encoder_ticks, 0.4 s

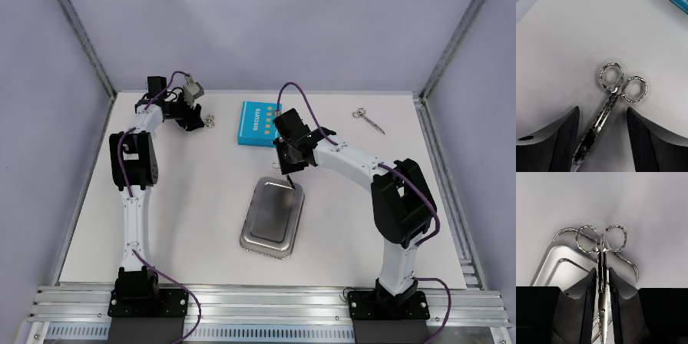R joints 35 109 83 -34 5 18, 366 -50 98, 46 22 -86, 30 -95 -8, 12. L joints 3 154 129 -26 43 41, 622 244 19, 49 -66 -57, -80 -59 -1, 47. Camera -180 18 965, 52 1 -85, 1 -100 -1
2446,3291,2992,1665,2105,2253,12,2080,3798,3515,1747,2540,2519,47

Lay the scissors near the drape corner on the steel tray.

2506,3178,2896,1774,2011,2087,0,2079,3798,3509,1735,2526,2513,47
